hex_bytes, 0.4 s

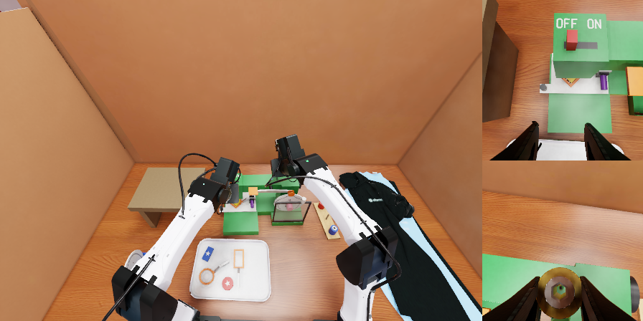R 136 572 527, -10 72 69, 99 0 14, 30. L -77 592 415, 0 82 57, 100 0 0, 36. Camera 863, -2 71 70, 100 3 0

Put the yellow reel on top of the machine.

7CE7FB85580E7C97F2C868008008008008008009A3
